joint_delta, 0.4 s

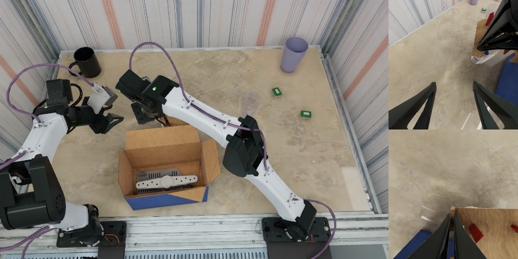R joints 57 140 141 -68 15 28, 350 134 146, 43 17 -89, 41 -91 2, 7. L joints 9 81 53 -30 42 47, 343 245 156, 49 -59 -65, -77 -64 0, 60. Camera -169 -2 936, 50 0 -87, -2 -100 -1

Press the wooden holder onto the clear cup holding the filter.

R502490497521502495493 L500500500500500500501
